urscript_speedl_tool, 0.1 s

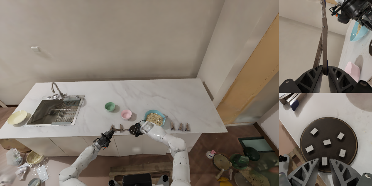R -44 1229 651, -41 86 31, 61 1 79, 16. L -256 1099 597, 67 -17 72, 32 95 -7, 8. Camera 1250, -1 72 69, 100 2 0

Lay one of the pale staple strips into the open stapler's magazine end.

speedl(in_tool([-0.008, -0.002, 0.011, 0.00, 0.00, 0.00]), a=5) # right
rq_move(204) # right
speedl(in_tool([0.000, 0.000, 0.000, 0.00, 0.00, 0.00]), a=5) # left
rq_move(255) # left
